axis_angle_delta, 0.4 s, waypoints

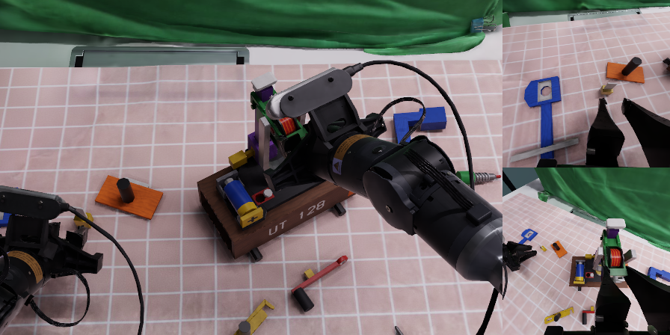R 408 -29 211, 61 39 -69, 54 -84 0, 32. L 353 272 51, 70 -12 -71, -17 -99 0, 29. Camera -1 14 861, 49 1 -87, 3 -100 0

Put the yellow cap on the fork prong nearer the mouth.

right position: -0.1 -0.1 -1.1; rotation: -0.72 0.63 -0.29 0.3; gripper: 2.9
left position: 0.0 0.0 0.0; rotation: 0.55 0.08 -0.83 0.1; gripper: 3.0
